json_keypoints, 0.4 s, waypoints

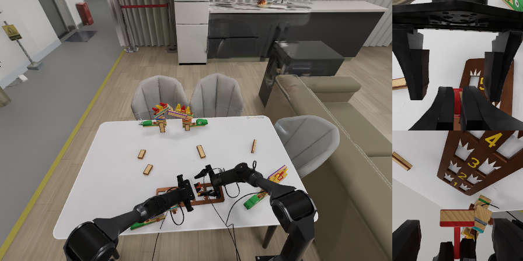R 318 -17 126, 6 81 -59, -84 -28 -47, 64. L 301 3 142, 52 -70 -49, -84 -29 -47, 5. Camera -68 23 907, 69 -3 -72, -5 -100 0
{"right": {"points": [310.0, -113.4, 196.2, 352.6, -4.9, 145.4, 282.5, -28.4, 105.8]}, "left": {"points": [238.7, 86.9, 201.0, 290.2, -0.7, 135.8, 311.3, 6.6, 147.6]}}

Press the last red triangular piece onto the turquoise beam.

{"right": {"points": [311.5, -113.7, 194.0, 354.8, -5.7, 142.5, 284.1, -29.4, 102.7]}, "left": {"points": [238.7, 86.9, 201.0, 292.5, 0.1, 137.1, 309.2, 5.9, 146.4]}}
